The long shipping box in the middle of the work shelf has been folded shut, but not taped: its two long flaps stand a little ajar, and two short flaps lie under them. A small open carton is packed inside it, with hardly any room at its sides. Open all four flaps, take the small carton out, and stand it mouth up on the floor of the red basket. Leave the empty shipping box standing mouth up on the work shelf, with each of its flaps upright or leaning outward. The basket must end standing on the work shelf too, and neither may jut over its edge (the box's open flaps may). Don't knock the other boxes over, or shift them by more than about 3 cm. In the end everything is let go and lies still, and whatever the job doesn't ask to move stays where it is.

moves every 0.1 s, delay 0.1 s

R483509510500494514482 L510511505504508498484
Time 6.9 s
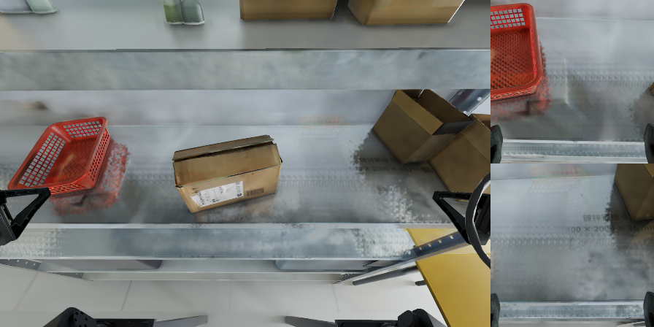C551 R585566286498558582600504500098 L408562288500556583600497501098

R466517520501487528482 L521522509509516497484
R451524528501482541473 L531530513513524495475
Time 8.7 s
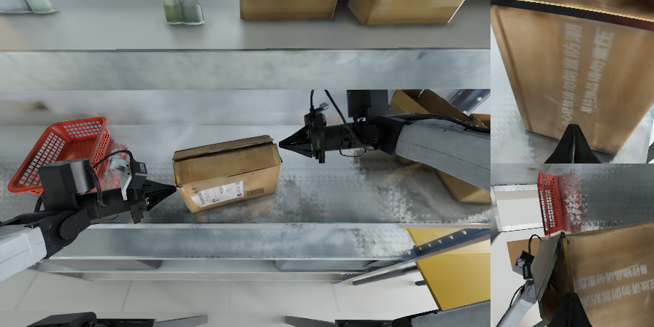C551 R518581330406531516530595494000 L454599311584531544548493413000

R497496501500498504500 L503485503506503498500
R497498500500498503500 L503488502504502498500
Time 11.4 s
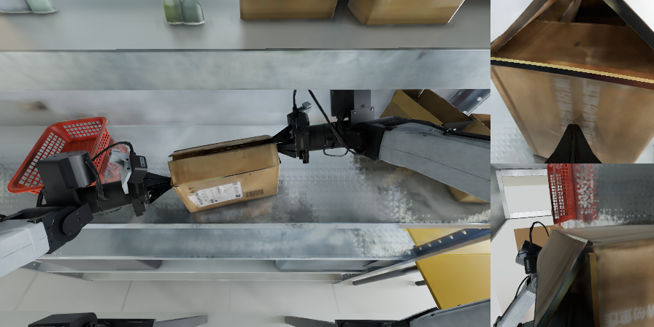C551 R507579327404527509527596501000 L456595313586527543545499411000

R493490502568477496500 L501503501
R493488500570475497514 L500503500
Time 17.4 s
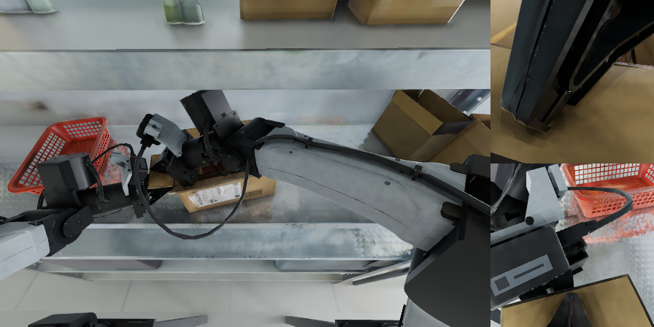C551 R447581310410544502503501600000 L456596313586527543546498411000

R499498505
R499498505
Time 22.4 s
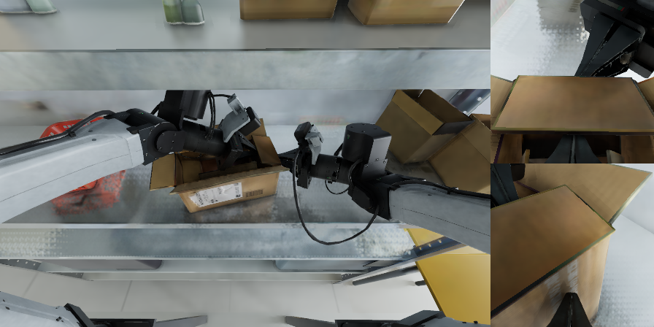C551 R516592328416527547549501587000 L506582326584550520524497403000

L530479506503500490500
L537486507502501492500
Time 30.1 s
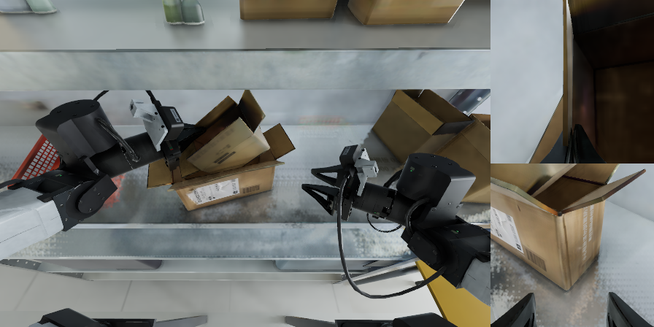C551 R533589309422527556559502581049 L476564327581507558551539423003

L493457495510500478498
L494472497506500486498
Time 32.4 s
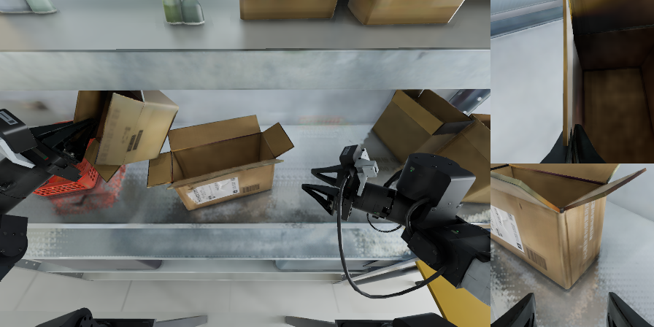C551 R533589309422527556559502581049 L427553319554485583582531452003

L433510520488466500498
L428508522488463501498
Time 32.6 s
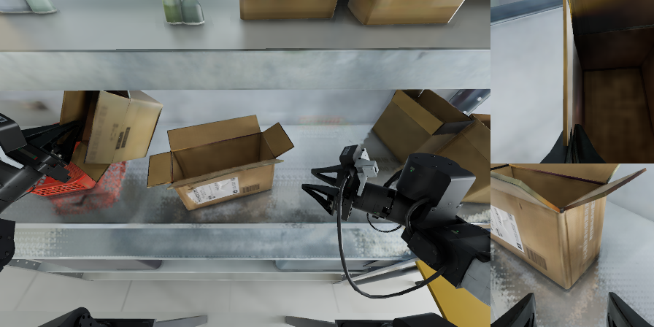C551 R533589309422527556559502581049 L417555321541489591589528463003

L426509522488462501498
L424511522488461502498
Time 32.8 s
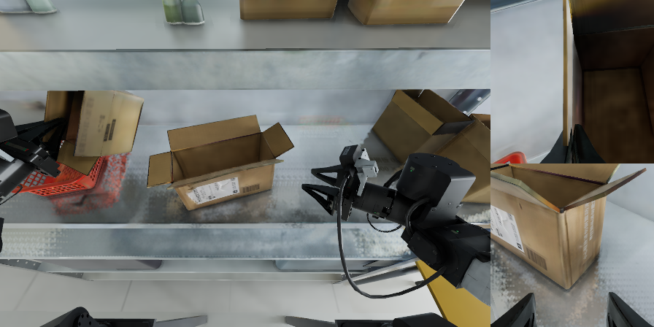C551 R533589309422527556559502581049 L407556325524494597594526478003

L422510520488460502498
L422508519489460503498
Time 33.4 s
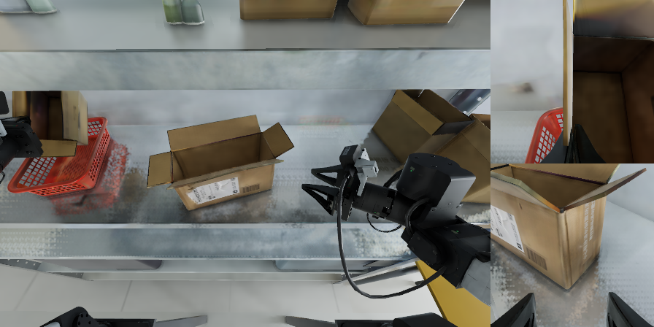C551 R533589309422527556559502581049 L373564336467514594592527528003

L488490496499492504498
L496486497501497504498
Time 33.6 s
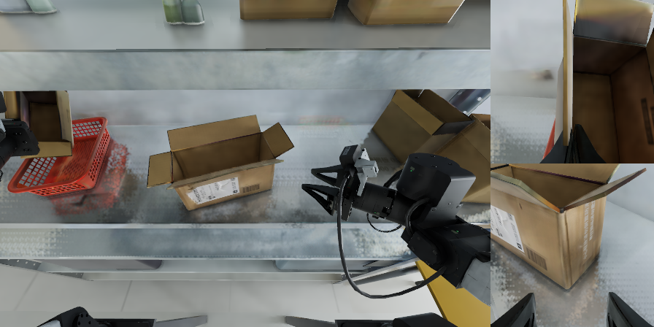C551 R533589309422527556559502581049 L368566336458517589589529536003

L499485499502499503498
L500485500502500503498
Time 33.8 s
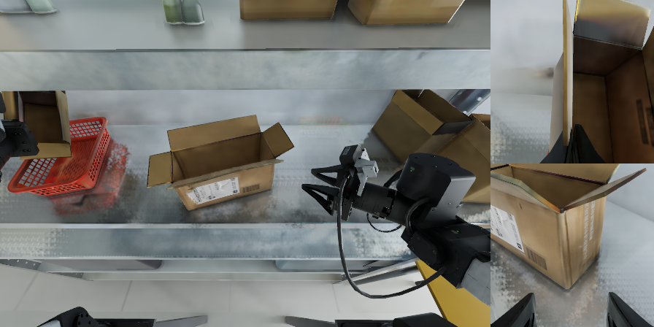C551 R533589309422527556559502581049 L367566336457517589588529537003

L501485500502500503498
L502488500
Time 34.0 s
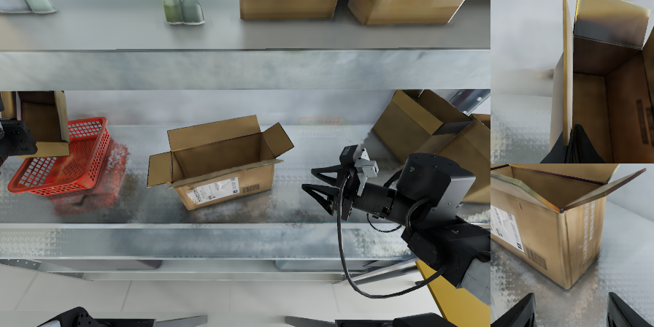C551 R533589309422527556559502581049 L367565336457516589588530537003

L502493499
L503496499
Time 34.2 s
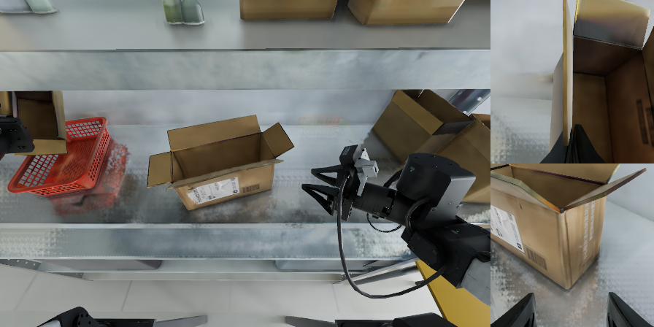C551 R533589309422527556559502581049 L367563336456515589587531538003

L502497500
L502498500
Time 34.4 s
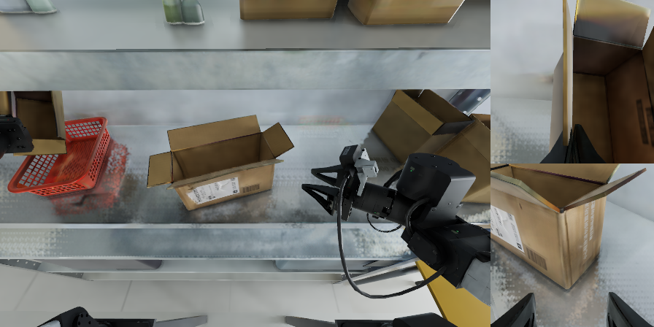C551 R533589309422527556559502581049 L367563336456515589587531538003

hold
hold
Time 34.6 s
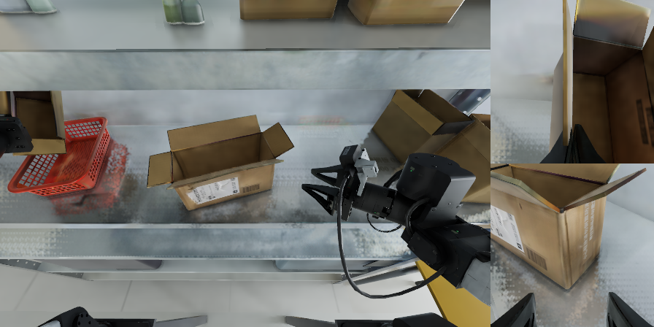C551 R533589309422527556559502581049 L367562336456514589587531538003

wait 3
L502514504491500498498
L505528509482500496498
L506539512475500494498
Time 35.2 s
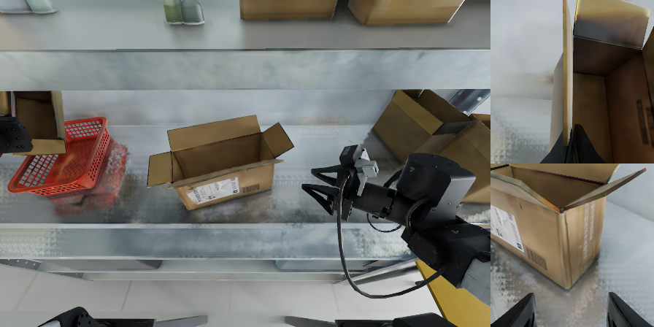C551 R533589309422527556559502581049 L367562336456517588587532537003

L506553514470500493498
L503560509469499492498
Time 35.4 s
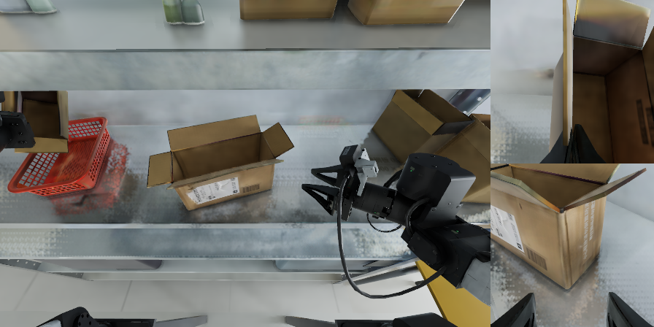C551 R533589309422527556559502581049 L369564339457525587588534534003

L501559504470499493498
L500552501473499493498
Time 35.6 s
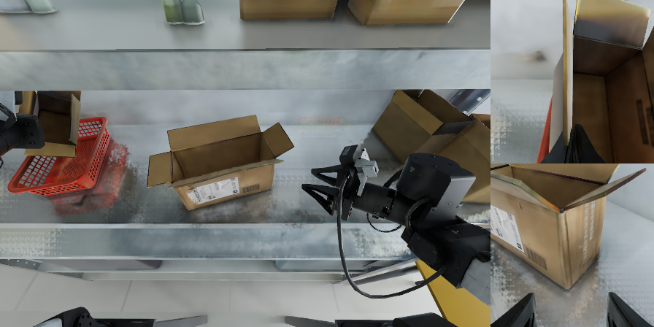C551 R533589309422527556559502581049 L369570341458538583589535529003

L500546502475499494498
L491539500480499495498
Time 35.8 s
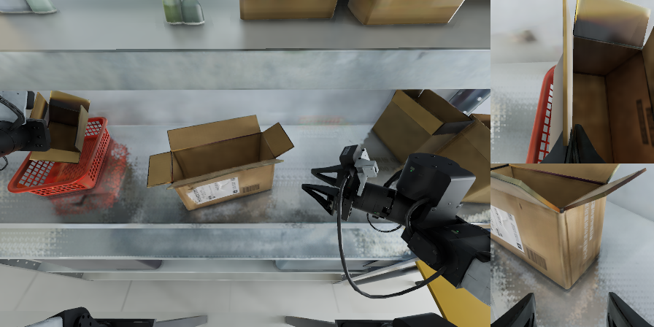C551 R533589309422527556559502581049 L369575341459548578590536525003

L483536496483500496498
L475534492487500497498
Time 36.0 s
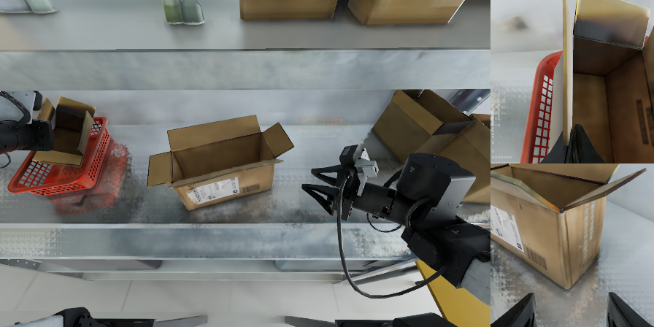C551 R533589309422527556559502581049 L368579342460554574590537523003

L469533490489500497498
L475534492490501496498
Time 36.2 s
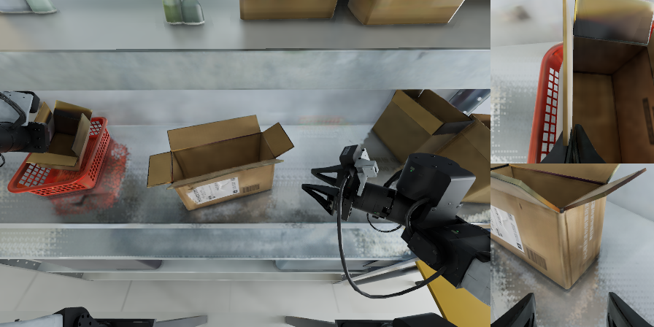C551 R533589309422527556559502581049 L363580341458557571590538523003

L483533495491502496498
L489531497493503496498
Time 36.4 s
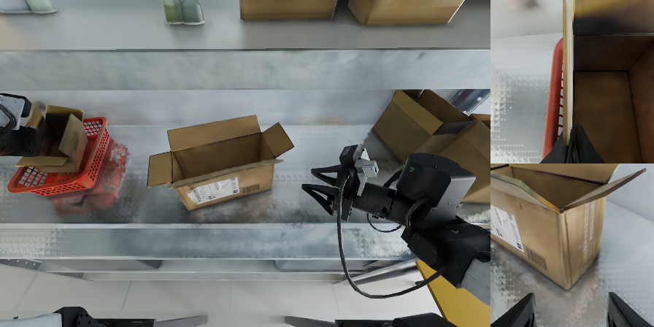C551 R533589309422527556559502581049 L358583339457558569589539523003

L490529497493503496498
L493526498494503496498
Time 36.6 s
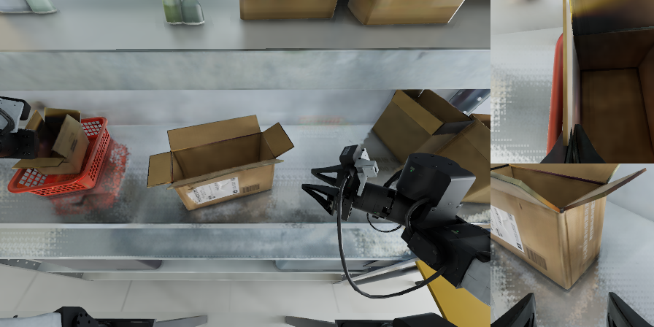C551 R533589309422527556559502581049 L356584339457560568590539522003

L496523500495503496498
L500519501496502496498
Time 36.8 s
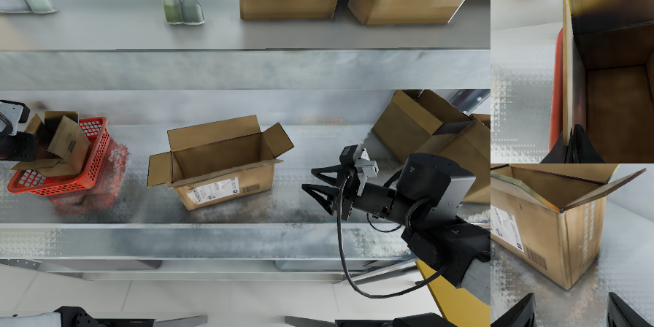C551 R533589309422527556559502581049 L355586338458561567590539521003

L501517501497502496498
L501517501497502496498
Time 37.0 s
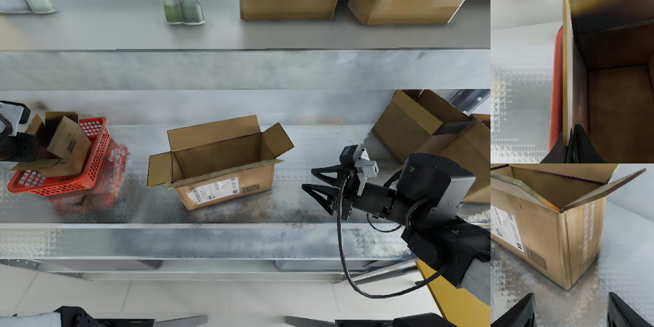C551 R533589309422527556559502581049 L355586338458561567590539520003

L501517501497501496498
L501516500497501497498
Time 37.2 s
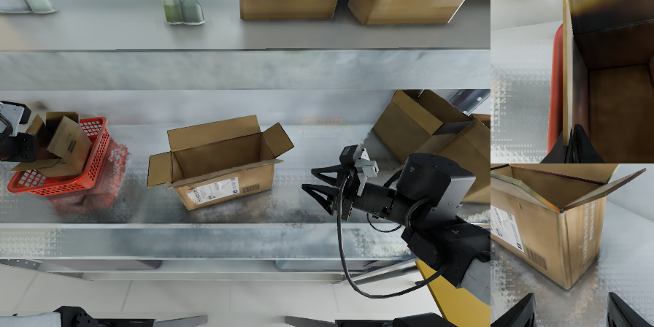C551 R533589309422527556559502581049 L355587339459562567590538520003

L501511500497501498498
L501506499
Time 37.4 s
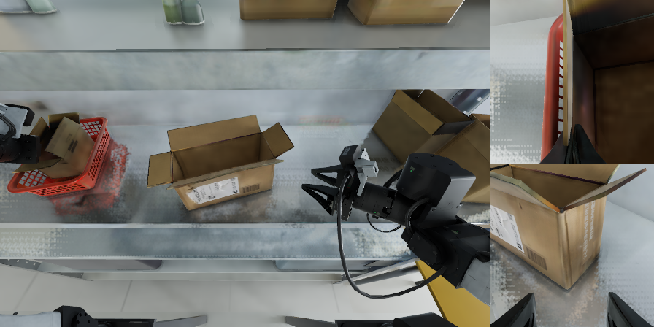C551 R533589309422527556559502581049 L355589339461563567591537519003

L500504498
L500503498
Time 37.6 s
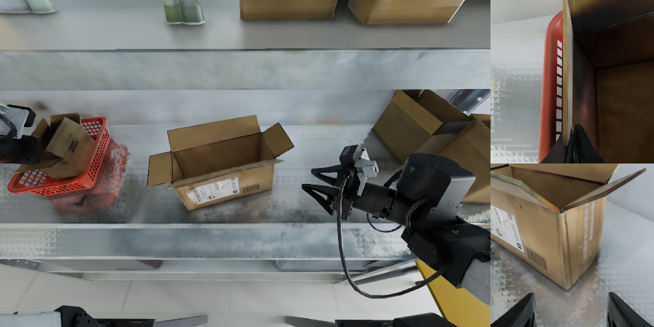C551 R533589309422527556559502581049 L355590339461563567591537518003

L500503498
L500503498
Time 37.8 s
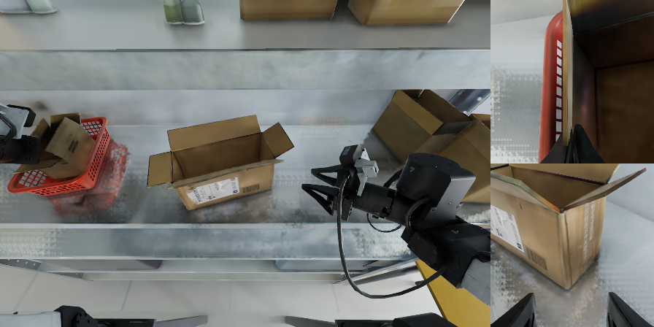C551 R533589309422527556559502581049 L355590339461564567591537518003

L500503498
L500503499
L500503499
L500503499
L500503499
L500503498
L500503499
L500502499
L500503499
L500502499
L500503499
L500502499
L500502499499499499514
L500502499499499499510
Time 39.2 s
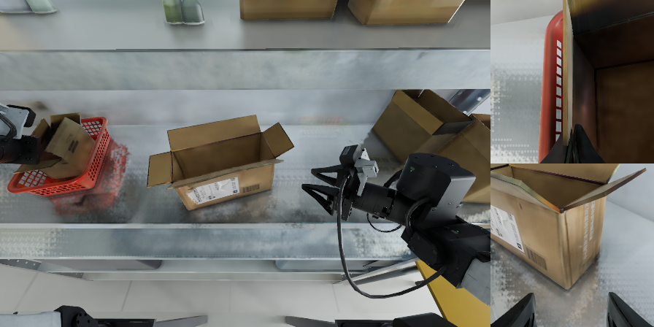C551 R533589309422527556559502581049 L355590339461564567591537518004

L500502499500499499507
L499493502503500501500
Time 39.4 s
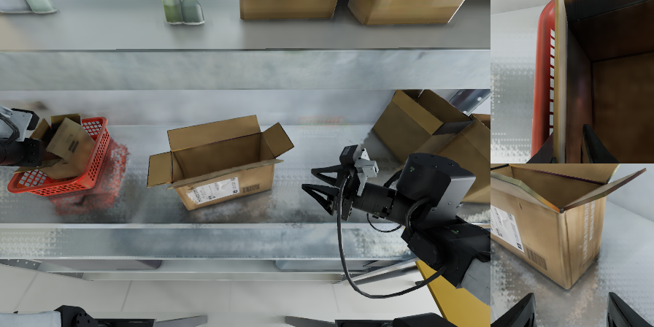C551 R533589309422527556559502581049 L355593338463567564592536516014

L498488504505500502500
L498488504505500502500
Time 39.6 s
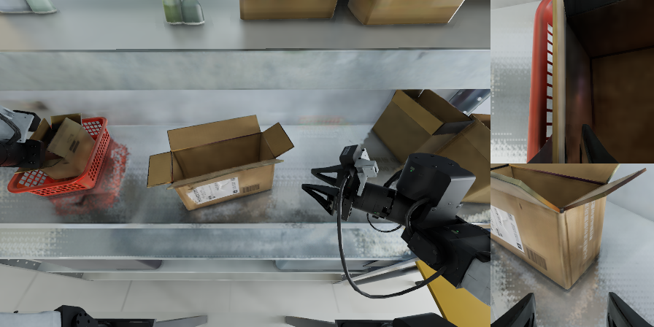C551 R533589309422527556559502581049 L356593338463568563592535516013

L498488504505500502500
L499489503504500502512
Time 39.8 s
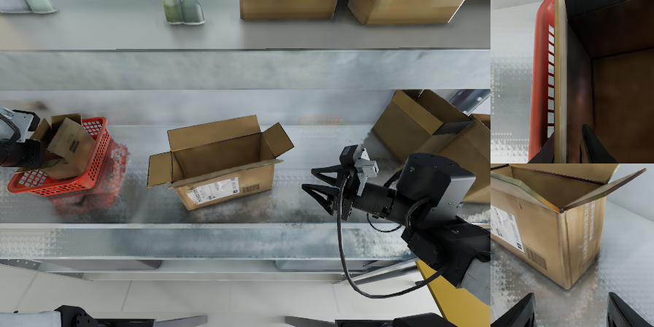C551 R533589309422527556559502581049 L355593338463567564592536517013

L500491502503500502512
L501493501502500501507
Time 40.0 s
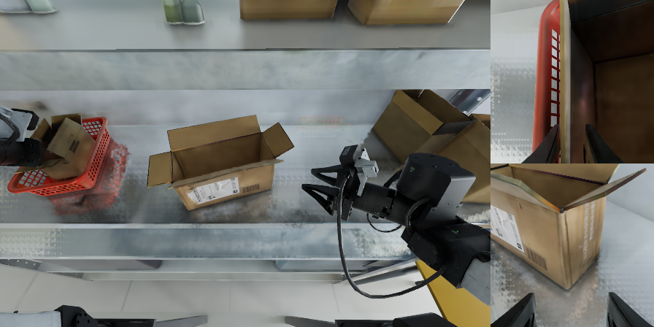C551 R533589309422527556559502581049 L355592338462566565592536517021

L501494500
L501496500
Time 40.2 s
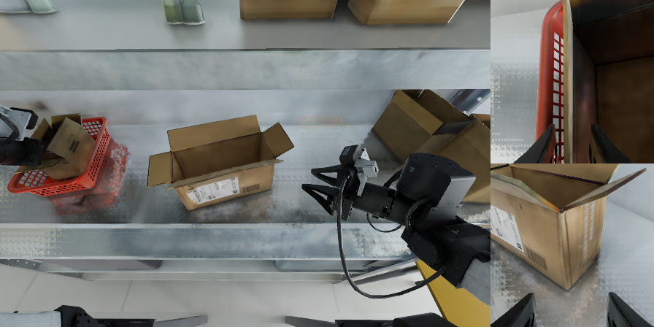C551 R533589309422527556559502581049 L355591339462565565592536518024

L501497500
L507485499508500502500
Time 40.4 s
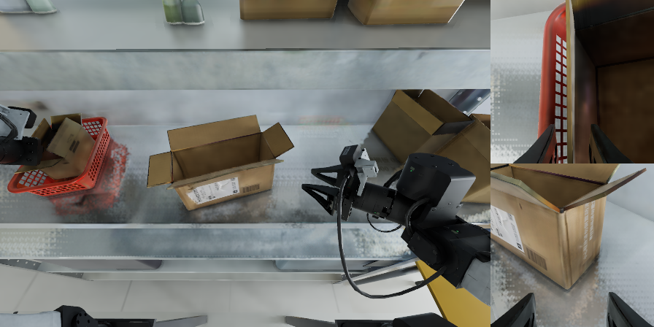C551 R533589309422527556559502581049 L355591339461565566591536518024

L513471498516500504500
L519464488521501505512
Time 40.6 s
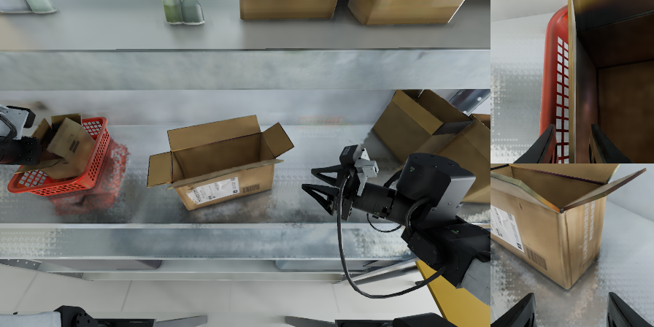C551 R533589309422527556559502581049 L355589338460562567591537520024

L519460481522501505512
L519465471520501504523
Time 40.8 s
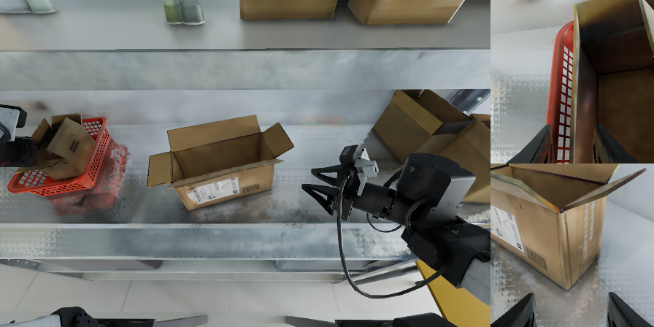C551 R533589309422527556559502581049 L358584334458554573590537524033

L519471464518501503517
L518476458516501503525
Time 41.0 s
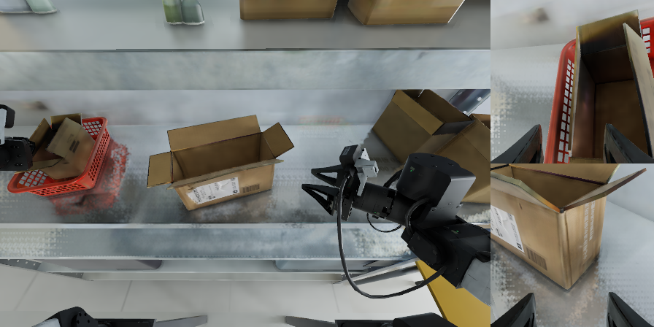C551 R533589309422527556559502581049 L362578329457545579589536528048

L519478457515501503517
L513486474510502501509
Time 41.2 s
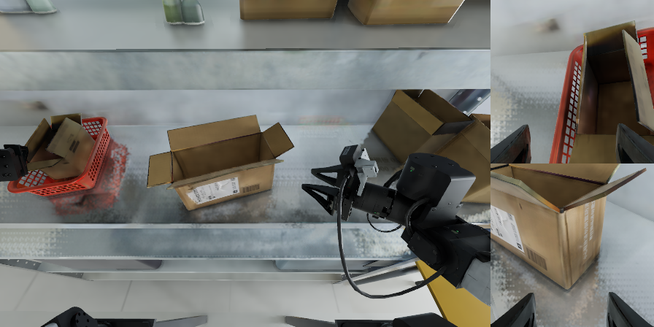C551 R533589309422527556559502581049 L365573321456536582588536532064

L507495491505503500500
L501505503500503498500
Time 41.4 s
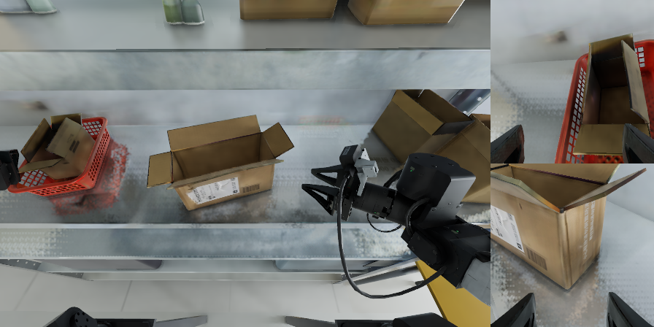C551 R533589309422527556559502581049 L367568315455529584587535534068

L500512505498502497500
L499512504497501497500
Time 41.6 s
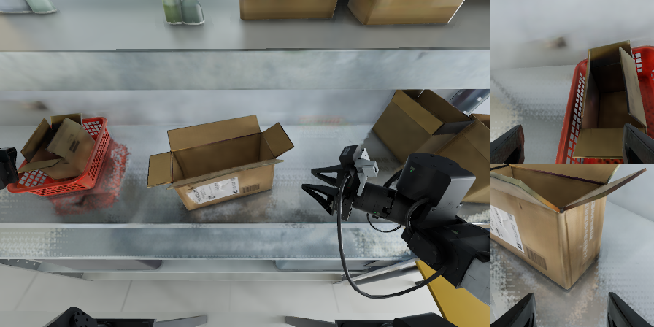C551 R533589309422527556559502581049 L368568315456528585587535534068

L498512503497501498500
L498510503
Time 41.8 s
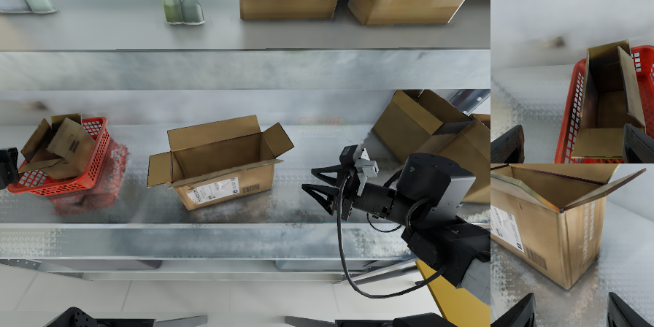C551 R533589309422527556559502581049 L368568316457529585588534533068

L499506501
L500503500
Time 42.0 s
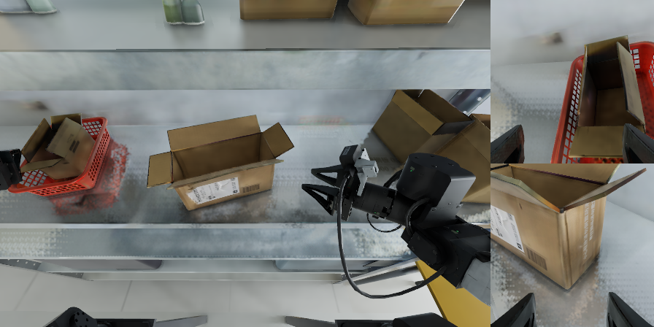C551 R533589309422527556559502581049 L367570316457530585588534532068

hold
hold
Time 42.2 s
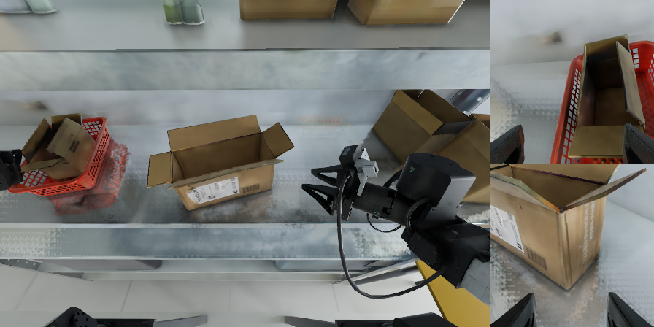C551 R533589309422527556559502581049 L367570316457530585589534532068

hold
hold
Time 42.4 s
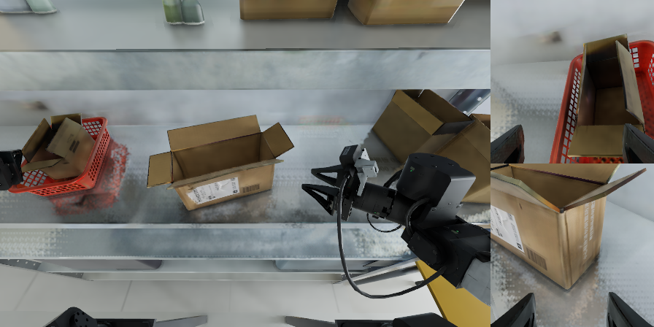C551 R533589309422527556559502581049 L367570316457531585589534532068

hold
hold
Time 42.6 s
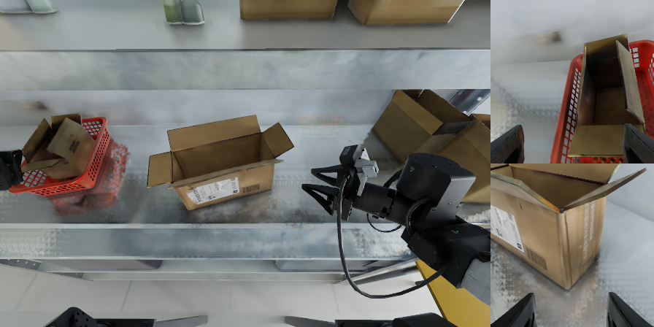C551 R533589309422527556559502581049 L367570316457531585588534532068

hold
hold
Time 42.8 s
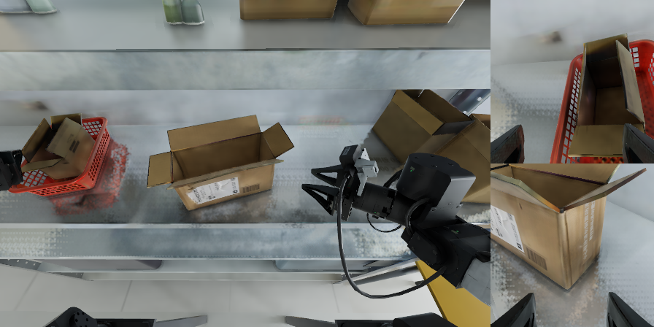C551 R533589309422527556559502581049 L367570316457531585588534532068

hold
hold
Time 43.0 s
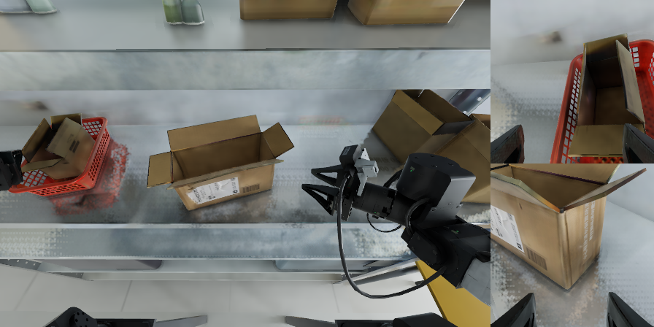C551 R533589309422527556559502581049 L367570316457531585588534532068

hold
hold
